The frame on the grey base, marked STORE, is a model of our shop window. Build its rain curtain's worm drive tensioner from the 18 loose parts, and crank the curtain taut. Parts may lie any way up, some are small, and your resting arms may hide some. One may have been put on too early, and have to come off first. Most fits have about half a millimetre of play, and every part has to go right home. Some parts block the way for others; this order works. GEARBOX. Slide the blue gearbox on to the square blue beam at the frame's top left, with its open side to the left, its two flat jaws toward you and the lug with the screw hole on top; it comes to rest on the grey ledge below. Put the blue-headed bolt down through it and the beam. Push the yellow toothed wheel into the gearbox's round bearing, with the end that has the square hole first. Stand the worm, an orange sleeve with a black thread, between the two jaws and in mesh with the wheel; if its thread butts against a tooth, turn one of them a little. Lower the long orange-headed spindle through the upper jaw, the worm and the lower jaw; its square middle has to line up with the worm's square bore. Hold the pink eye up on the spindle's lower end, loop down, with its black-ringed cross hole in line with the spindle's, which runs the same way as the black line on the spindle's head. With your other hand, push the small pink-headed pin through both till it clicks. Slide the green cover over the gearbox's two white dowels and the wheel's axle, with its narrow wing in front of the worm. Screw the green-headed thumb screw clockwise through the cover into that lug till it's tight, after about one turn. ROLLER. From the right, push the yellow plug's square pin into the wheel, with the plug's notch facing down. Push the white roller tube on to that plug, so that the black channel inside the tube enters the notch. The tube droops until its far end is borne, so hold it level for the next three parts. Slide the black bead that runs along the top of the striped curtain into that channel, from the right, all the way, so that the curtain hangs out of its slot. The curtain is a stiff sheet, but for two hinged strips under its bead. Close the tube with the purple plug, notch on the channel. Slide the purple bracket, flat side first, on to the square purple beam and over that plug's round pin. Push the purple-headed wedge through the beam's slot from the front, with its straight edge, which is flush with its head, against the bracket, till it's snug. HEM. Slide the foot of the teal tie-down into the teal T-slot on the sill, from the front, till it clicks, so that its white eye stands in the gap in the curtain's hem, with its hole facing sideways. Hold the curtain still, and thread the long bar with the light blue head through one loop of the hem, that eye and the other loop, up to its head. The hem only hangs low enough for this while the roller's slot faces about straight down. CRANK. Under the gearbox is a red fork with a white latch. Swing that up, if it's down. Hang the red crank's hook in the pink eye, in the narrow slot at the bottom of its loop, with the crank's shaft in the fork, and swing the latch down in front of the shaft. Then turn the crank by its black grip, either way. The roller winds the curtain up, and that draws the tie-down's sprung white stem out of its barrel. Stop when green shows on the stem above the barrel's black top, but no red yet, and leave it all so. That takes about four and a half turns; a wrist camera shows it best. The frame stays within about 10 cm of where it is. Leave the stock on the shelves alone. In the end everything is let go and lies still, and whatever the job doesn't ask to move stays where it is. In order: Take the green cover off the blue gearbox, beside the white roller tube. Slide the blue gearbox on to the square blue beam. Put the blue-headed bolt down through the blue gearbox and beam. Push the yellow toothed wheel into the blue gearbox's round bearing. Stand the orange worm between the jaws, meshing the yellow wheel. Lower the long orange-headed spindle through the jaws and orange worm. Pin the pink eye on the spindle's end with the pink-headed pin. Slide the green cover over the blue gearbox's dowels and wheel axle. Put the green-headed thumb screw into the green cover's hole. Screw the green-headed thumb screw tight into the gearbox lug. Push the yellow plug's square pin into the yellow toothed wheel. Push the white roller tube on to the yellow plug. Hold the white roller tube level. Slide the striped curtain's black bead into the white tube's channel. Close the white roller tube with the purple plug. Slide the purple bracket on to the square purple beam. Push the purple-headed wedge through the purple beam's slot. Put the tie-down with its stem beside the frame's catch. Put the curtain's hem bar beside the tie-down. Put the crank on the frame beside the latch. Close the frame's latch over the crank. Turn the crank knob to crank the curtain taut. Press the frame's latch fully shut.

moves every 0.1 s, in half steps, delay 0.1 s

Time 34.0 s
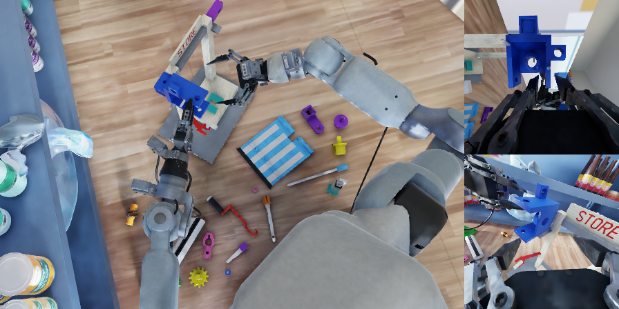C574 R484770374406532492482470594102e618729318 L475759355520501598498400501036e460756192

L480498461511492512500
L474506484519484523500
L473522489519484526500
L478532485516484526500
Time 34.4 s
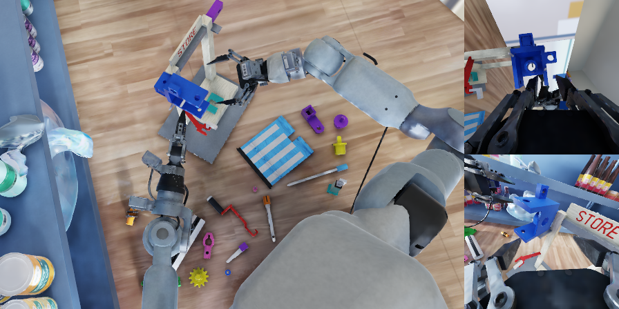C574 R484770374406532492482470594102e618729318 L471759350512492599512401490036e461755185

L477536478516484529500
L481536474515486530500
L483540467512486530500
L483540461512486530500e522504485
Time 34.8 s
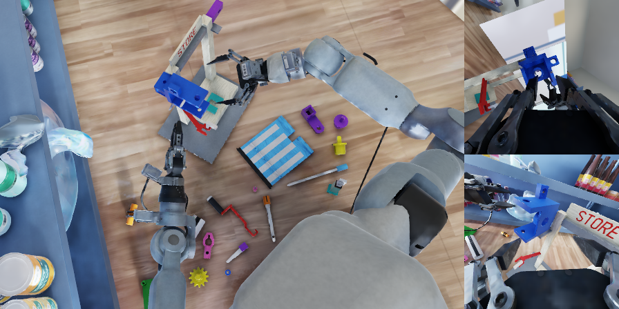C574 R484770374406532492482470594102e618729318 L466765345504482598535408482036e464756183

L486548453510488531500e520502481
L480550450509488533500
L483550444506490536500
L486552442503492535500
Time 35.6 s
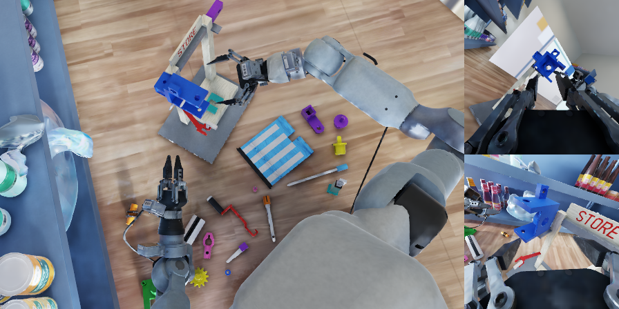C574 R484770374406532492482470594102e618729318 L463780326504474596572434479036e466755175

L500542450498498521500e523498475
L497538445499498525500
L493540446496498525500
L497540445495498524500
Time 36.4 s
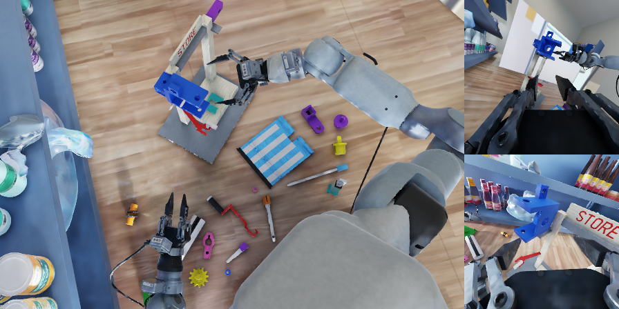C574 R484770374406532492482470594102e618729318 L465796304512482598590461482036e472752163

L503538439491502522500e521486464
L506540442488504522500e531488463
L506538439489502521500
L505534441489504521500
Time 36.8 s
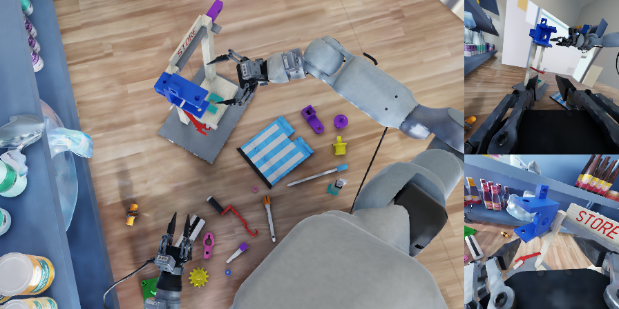C574 R484770374406532492482470594102e618729318 L468804292517492598595475481036e475748156

L509538439487506521500
L510536441485506522500e527482464
L512534445487506521500e535484467
L510532444487506518500
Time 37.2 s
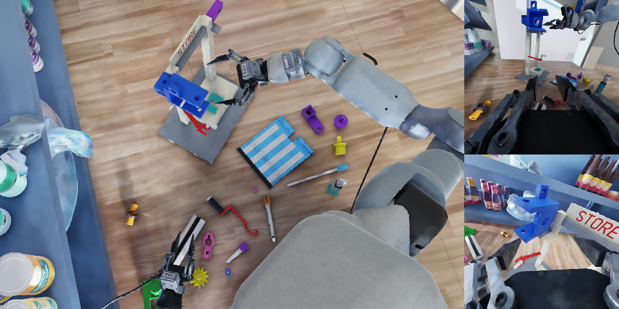C574 R484770374406532492482470594102e618729318 L471813280523505597597487478036e476744149

L512534442484508518500
L512532448484506518500
L517530448483508516500e522476468
L523534446480510516500e524474467
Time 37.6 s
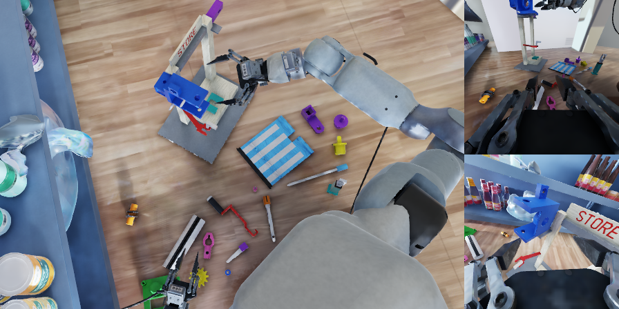C574 R484770374406532492482470594102e618729318 L474820269527520594596496473036e479739142

L514526457483506514500
L517526457481508515500
L524530453477512516500
L519518465483510511500
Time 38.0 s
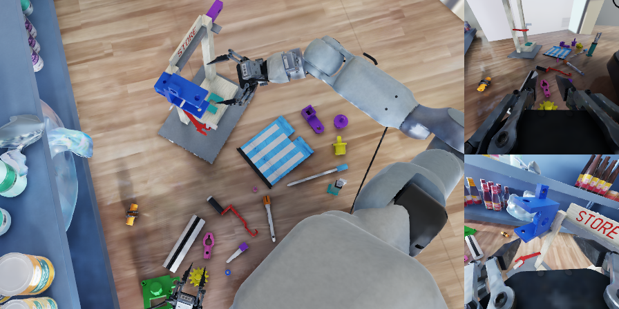C574 R484770374406532492482470594102e618729318 L479828259530538588594502467036e481734137

L521516470483510511500
L525524465477512513500
L521516475483508508500
L522508485484508507500
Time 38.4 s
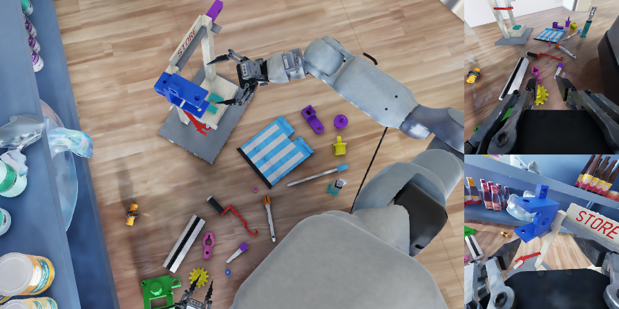C574 R484770374406532492482470594102e618729318 L483832253532551580592503461036e479730133

L526514484481510506500
L527508485484510507500e504492493
L520504492490506504500e507496496
L514502498490504504500
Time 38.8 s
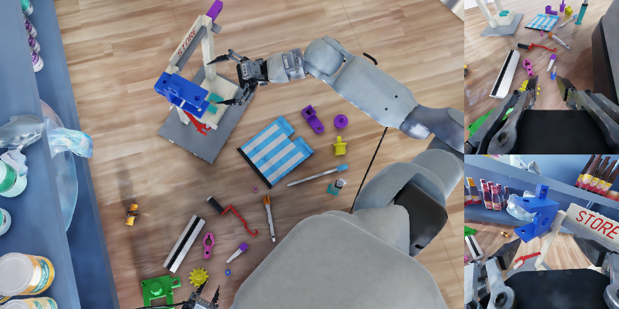C574 R484770374406532492482470594102e618729318 L488835249534561571589502455036e479728132

L513502499490506504500
L518500499491506503500
L516502499490506504500
L514500500490506504500
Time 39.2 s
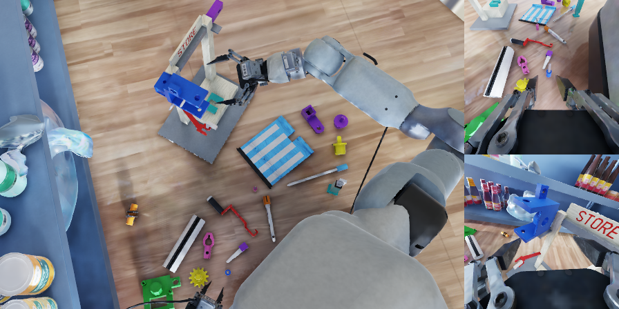C574 R484770374406532492482470594102e618729318 L491837248534568565588501452036e479728132

L514498503491506503500
L508500503494504500500
L503498506
L498498504
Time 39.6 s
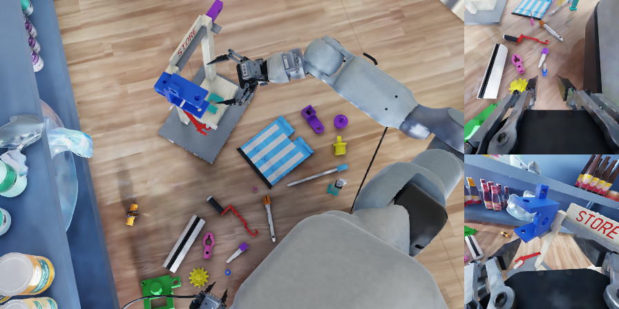C574 R484770374406532492482470594102e618729318 L493837248536571561587499450036e479728132

hold
hold
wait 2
L506514519499500501489
L513528529499502501489
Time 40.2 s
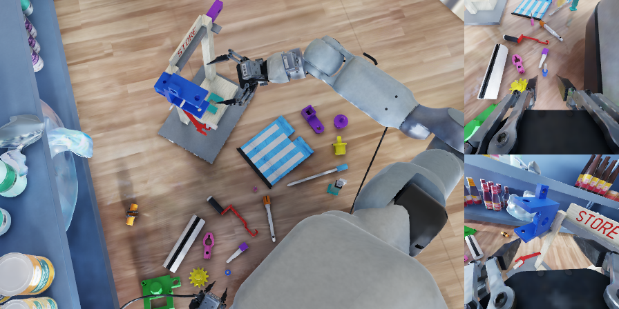C574 R484770374406532492482470594102e618729318 L493838249535572560587499450033e479730133

L516530529500502500492
L511530520
L509524516
L508520514
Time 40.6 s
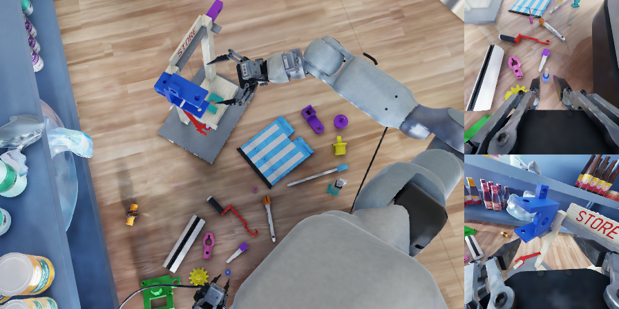C574 R484770374406532492482470594102e618729318 L496843255536571560586499449026e481735137

L503514509
L503512506
L503512506
L504512507
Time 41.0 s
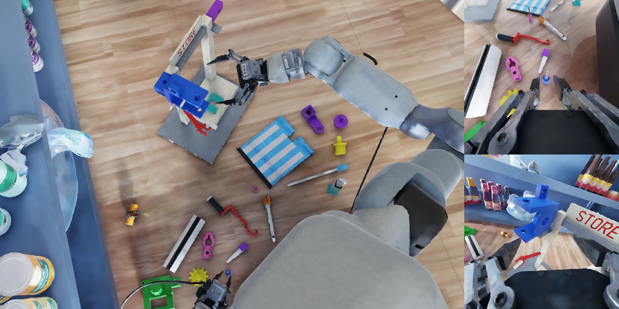C574 R484770374406532492482470594102e618729318 L497845256536571560586499449026e482737140

L503512509
L503514509
L501510507
L500506503
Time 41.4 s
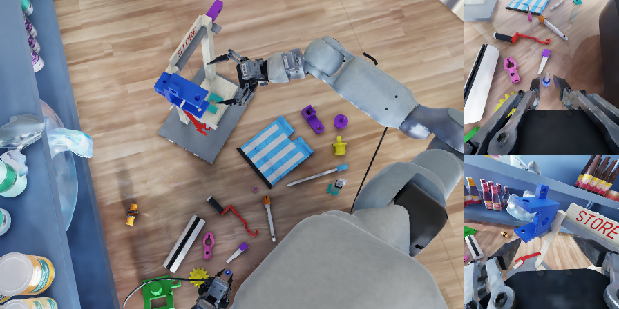C574 R484770374406532492482470594102e618729318 L498847258536571560586499449026e483739141

hold
hold
hold
L499500499500500500475
L500500500500500500475
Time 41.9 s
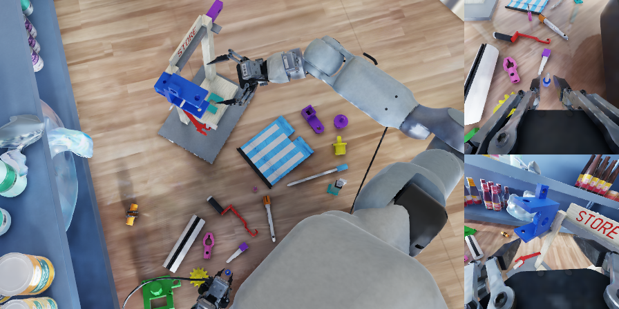C574 R484770374406532492482470594102e618729318 L498847258536572560586499449016e483739141

L500500500500500500485
L499500499500500500494
L499500499500500500494
L500500500500500500494
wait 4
R482478487510490496460 L499488499
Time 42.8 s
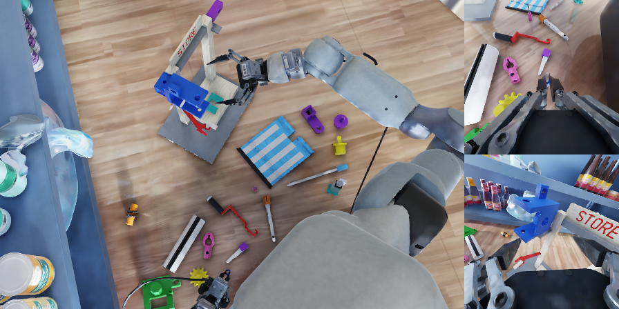C574 R484770374406532492482470594102e618729319 L498847258536571560586499449007e483739141

R466458472519482494460 L499474499
R464454473517482498460 L500474500
R473462460514482498460 L501476501
R478468444517482495471 L501474499
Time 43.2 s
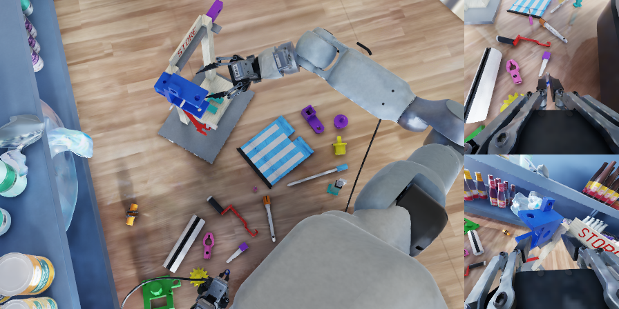C574 R479764368408537485470461587050e617726323 L498843258536572560586499449007e482737140

R476462443517482495483 L501472499
R478466436517480495495 L501474501503494489494
R473458413517476498500 L500474506505490479494
R471452399514472500500 L494482500503490480494
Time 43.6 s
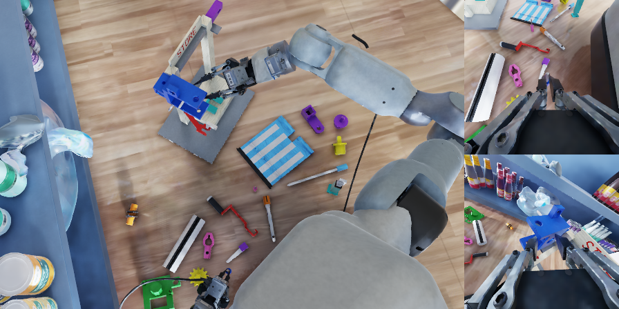C574 R477761362413546483460453578036e618723326 L498838259539567563588493452007e482736138

R472452392514470500500 L490480504504488477494
R472458394516470499507 L490476507504488475494
R477468417514476498500 L488482508503490480494
R486486439516480493500 L485476517504488477494
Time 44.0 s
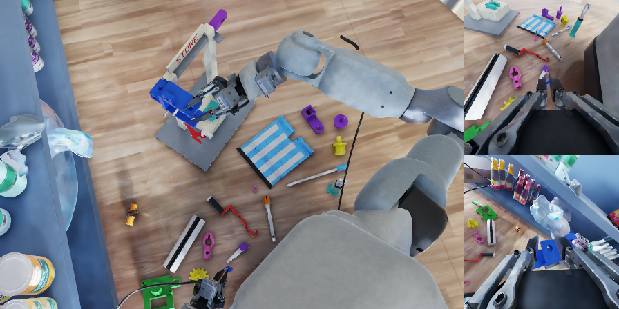C574 R473754344418550473446447565033e616721329 L497833260544559568589481459007e482736138

R487494430520476492500 L482466522507486472494
R488494443514482495500 L481476518505490482494
R485496443514480495500 L478474521505488479494
R482506434520474492500 L476460530507486469494
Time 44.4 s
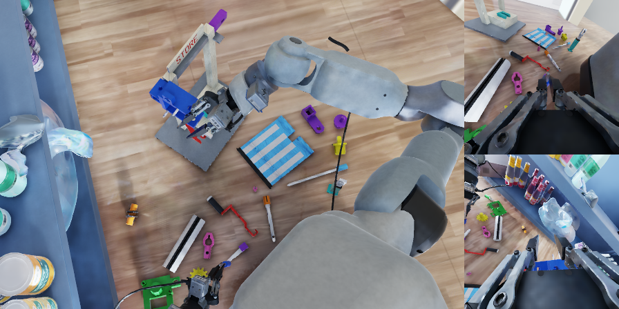C574 R471754334425558468435443550033e612721333 L495826264548548574587466465007e483738140

R477510426523470492500 L465454536505484468494
R477516431522470491500 L462454538505482468494
R476526440522472491500 L463450543507482466494
R475530447522472491500 L462452544508484468494
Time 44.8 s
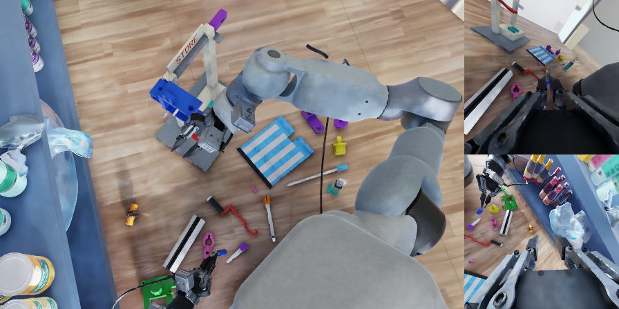C574 R467759321437569465423442526033e603725337 L488816272549532581580446474007e484741143

R483518464513482496500 L474470527505490482494
R489502486503492500500 L474472527505490482494e514516520
L469460537505486473494e518520525
Re503486509 L472468532503490480494
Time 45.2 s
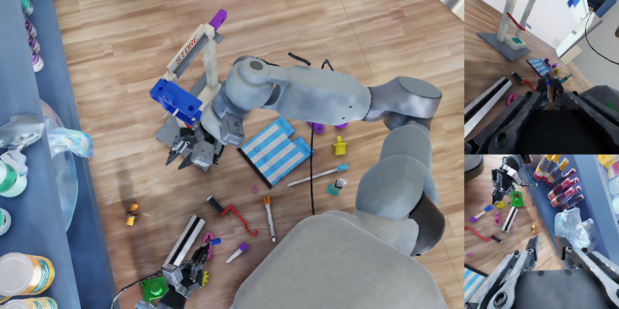C574 R465761317441572464420443517033e596726339 L483809279546521586571433478007e486744147

Re504484510 L474466530503490480494
L468456539507486472494
L475466532506490480494
L471470530505490482494
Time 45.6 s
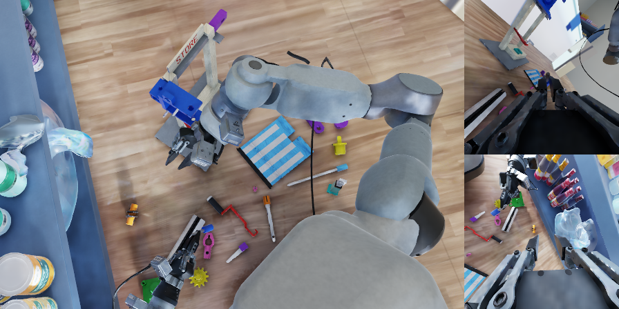C574 R465761317441572463420443516033e596725340 L477802285542511590562424481007e488748152

L466458537507486472494
L474466530505490479494
L474468530505490479494
L463458537507486472494
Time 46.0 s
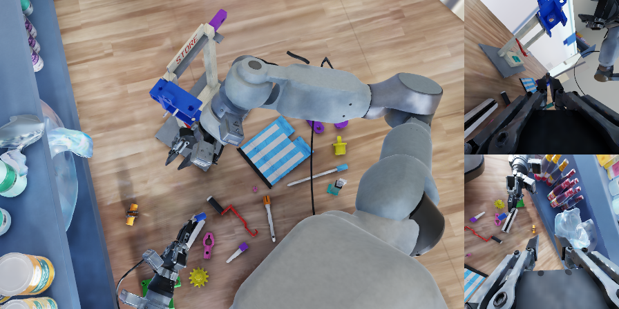C574 R465761317441572463420443516033e596725340 L472795291536502593550415483007e490750156

Re505488506 L475470529505490482494
Re505488506 L474472527503488480494
L466462534505484470494
L465452539508484465494e511510520
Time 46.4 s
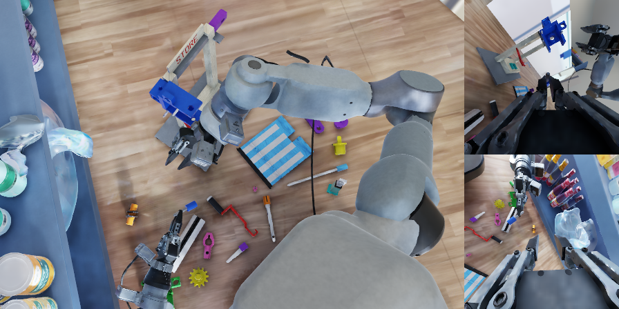C574 R465761317441572463420443516033e597724341 L466788298526493596535408484007e493753160

L463454537508484468494e502506514
L472462534507486469494
L478462532508486468494
L484474518506490480494e497500500
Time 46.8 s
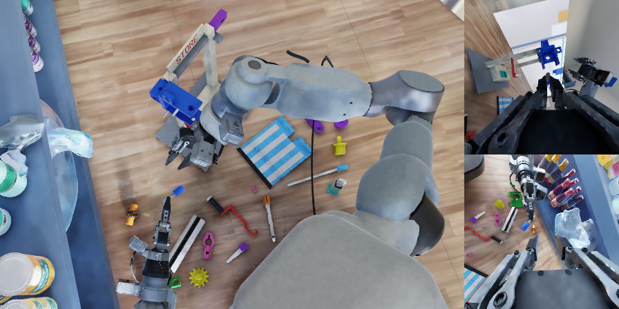C574 R465761317441572463420443516033e597724341 L459780305512483598514403481007e496754164

L484480512505490479494e489496488
L490484512504490475494
L497480514505492482494
L494484508503490480494e502496493
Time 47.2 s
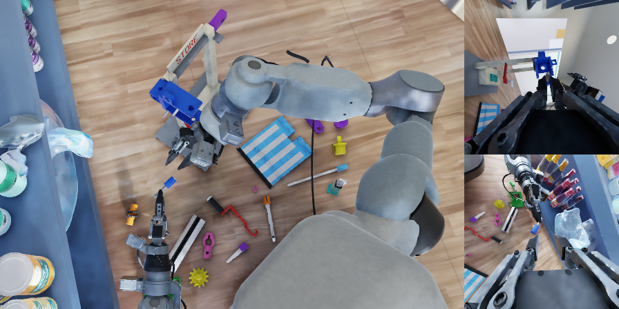C574 R465761317441572463420443517033e597724341 L456777308502479598501402479007e498754164

L486484505505488476494e493494487
L501488504505492479494
L501490501505490476494
L496488498507486469494e519494491
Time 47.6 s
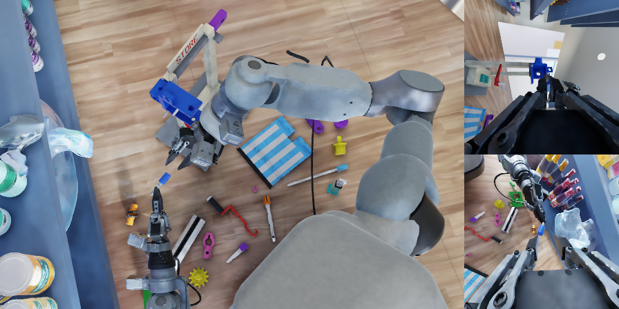C574 R465761317441572463420443517033e597724341 L453774308490476597487404475007e500753163

L497492491507484466494e512490481
L510498488507488469494
L513500491505492479494
L507500496500496492494e495496489
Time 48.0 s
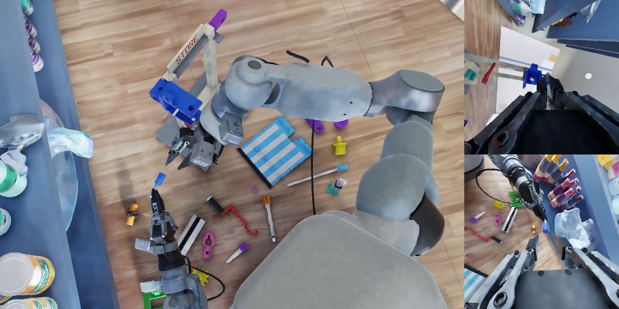C574 R465761317441572463420443517033e597724341 L453773306476476594470410469007e503752161

Le482498490
L504498502
L503496503
L501496501
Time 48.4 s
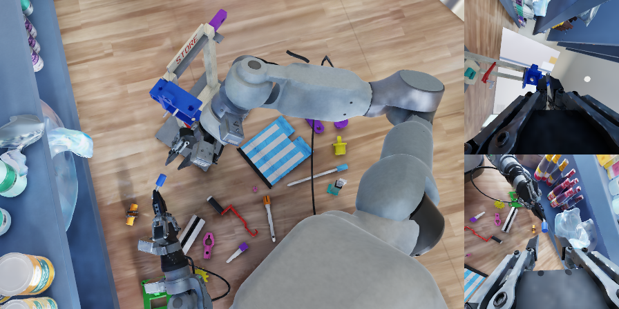C574 R465761317441572463420443517033e597724341 L453773306475476594469410469007e503752160

hold
hold
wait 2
R488518493501502501500
R478532485
